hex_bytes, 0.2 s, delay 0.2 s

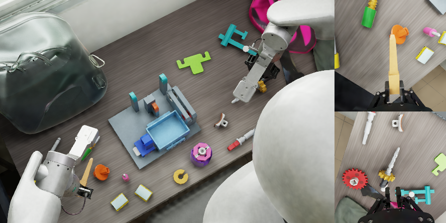R 246 1036 455, 0 100 0, -86 0 51, 11. L -230 1102 149, -1 100 0, 96 1 -27, 18. Camera 1220, 0 95 32, 100 0 0

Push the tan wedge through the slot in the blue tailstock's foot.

800800800800800800D6587F9538068057F86D6FFF
